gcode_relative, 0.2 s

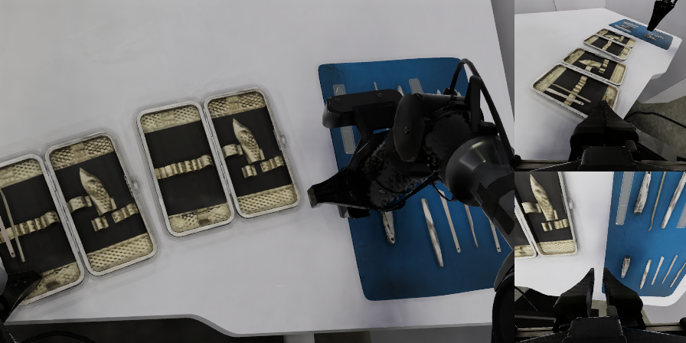R 248 -320 56, -1 1 -100, 18 -98 -1, 15. L 171 29 18, 49 -63 -60, -73 -68 11, 0. Camera 2 -13 851, 32 -23 -92, -6 -97 22

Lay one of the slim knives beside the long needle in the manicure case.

T1 G91 G1 X-0.2 Y-28.9 Z0.0 A0.0 B0.2 C-0.9 S16.1
